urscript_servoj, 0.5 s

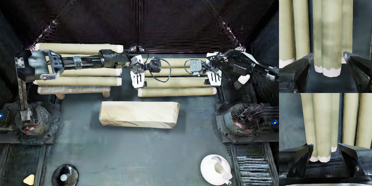R joints -52 -24 49 0 53 -52, 194 -315 120, 17 11 -98, 99 0 17, 48. L joints 22 23 0 -2 42 21, 196 -29 100, 13 -40 -91, -99 -4 -13, 55. Camera -303 17 959, 44 -2 -90, -1 -100 2
servoj([-0.9116, -0.4196, 0.8469, -0.0068, 0.9271, -0.9074]) # right
rq_move(65) # right
servoj([0.3880, 0.3994, 0.0037, -0.0291, 0.7277, 0.3632]) # left
rq_move(39) # left

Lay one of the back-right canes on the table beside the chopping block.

servoj([-0.9058, -0.3801, 0.8540, -0.0041, 0.9317, -0.9027]) # right
rq_move(70) # right
servoj([0.3774, 0.3795, -0.0026, -0.0304, 0.7188, 0.3646]) # left
rq_move(43) # left
